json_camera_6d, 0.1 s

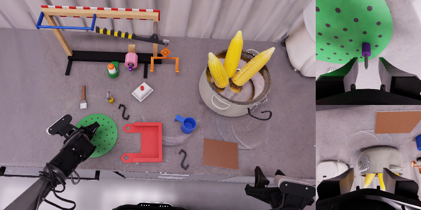R 318 197 581, 11 -49 87, -99 -16 3, 54. L -290 119 734, -39 4 92, -69 65 -33, 32. Camera 772, 2 -40 -91
{"right": {"position": [0.318, 0.197, 0.581], "rotation": [-0.118, 0.859, 0.499, -0.987, -0.155, 0.032], "gripper": 0.054}, "left": {"position": [-0.290, 0.119, 0.734], "rotation": [0.611, 0.759, 0.225, -0.687, 0.650, -0.325], "gripper": 0.032}}

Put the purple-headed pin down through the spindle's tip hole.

{"right": {"position": [0.318, 0.197, 0.581], "rotation": [-0.119, 0.858, 0.499, -0.987, -0.156, 0.032], "gripper": 0.054}, "left": {"position": [-0.288, 0.118, 0.734], "rotation": [0.612, 0.757, 0.229, -0.688, 0.652, -0.318], "gripper": 0.000}}
